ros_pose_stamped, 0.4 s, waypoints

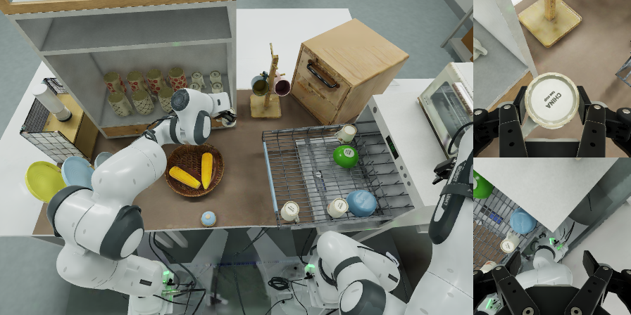R 137 -585 431, -1 0 -100, -73 -68 1, 88. L 599 17 240, 46 -42 -78, -69 -73 -1, 55. Camera -89 18 1090, 49 -2 -87, -5 -100 0
right_pose: {position: {x: 0.1366, y: -0.5847, z: 0.4311}, orientation: {x: 0.917, y: -0.398, z: -0.002, w: 0.003}}
right_gripper: {position: 0.0879}
left_pose: {position: {x: 0.5994, y: 0.0173, z: 0.2397}, orientation: {x: 0.876, y: -0.349, z: 0.310, w: 0.118}}
left_gripper: {position: 0.0547}

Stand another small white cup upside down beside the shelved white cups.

right_pose: {position: {x: 0.1365, y: -0.5849, z: 0.4312}, orientation: {x: 0.917, y: -0.398, z: -0.002, w: 0.003}}
right_gripper: {position: 0.0880}
left_pose: {position: {x: 0.6978, y: 0.0503, z: 0.2046}, orientation: {x: 0.915, y: -0.216, z: 0.331, w: 0.080}}
left_gripper: {position: 0.0140}
